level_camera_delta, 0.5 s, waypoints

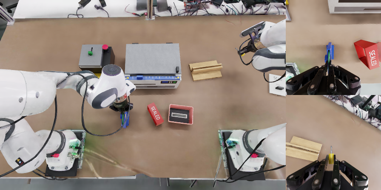R 580 758 528, 7 94 33, 90 -20 39, 20. L -132 820 174, -2 97 -25, 100 1 -3, 4. Camera 938, -2 95 32, 100 2 0

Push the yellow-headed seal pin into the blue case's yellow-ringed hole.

R323458391501493488481 L500500500500500500496
